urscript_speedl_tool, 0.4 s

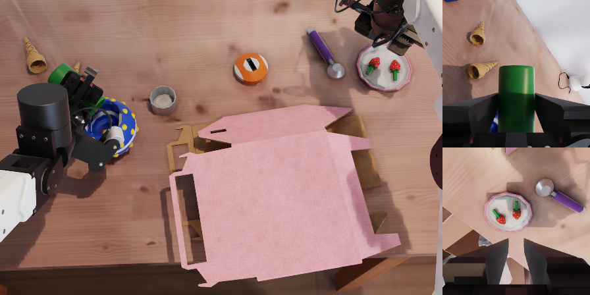R 285 767 524, 21 95 25, -80 2 59, 20. L -235 751 420, -1 55 84, 60 -66 44, 43. Camera 885, 0 92 39, 100 0 0

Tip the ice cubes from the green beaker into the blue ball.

speedl(in_tool([0.000, 0.000, 0.000, 0.00, 0.00, 0.00]), a=5) # right
rq_move(197) # right
speedl(in_tool([-0.009, 0.012, -0.014, -0.12, 0.31, 0.30]), a=5) # left
rq_move(169) # left
